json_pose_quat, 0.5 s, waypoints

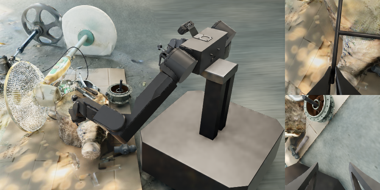R 568 -344 304, 27 48 -84, 1 -87 -49, 55. L 571 436 306, 46 -3 -89, -36 -92 -15, 8. Base. Camera -517 1277 1386, 51 -65 -56, -79 -61 0
{"right": {"position": [0.568, -0.344, 0.304], "rotation": [0.253, -0.958, 0.031, -0.131], "gripper": 0.055}, "left": {"position": [0.571, 0.436, 0.306], "rotation": [0.033, -0.952, 0.196, -0.232], "gripper": 0.008}, "base": [0.000, 0.000, 0.000]}

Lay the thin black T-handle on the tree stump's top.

{"right": {"position": [0.568, -0.343, 0.304], "rotation": [0.256, -0.957, 0.031, -0.131]}, "left": {"position": [0.628, 0.390, 0.301], "rotation": [0.035, -0.958, 0.180, -0.221], "gripper": 0.000}}
